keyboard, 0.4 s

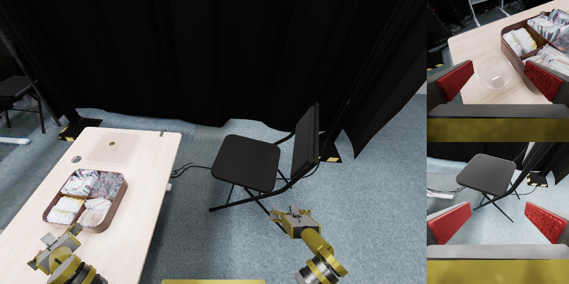R 288 789 369, 1 70 71, 100 -4 2, 83. L -536 732 229, -64 67 38, 55 5 83, 82. Base. Camera 845, 0 73 69, 100 0 0

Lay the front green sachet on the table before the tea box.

R> d2 r9 L> d2 r1 w58 k12 e15 l7
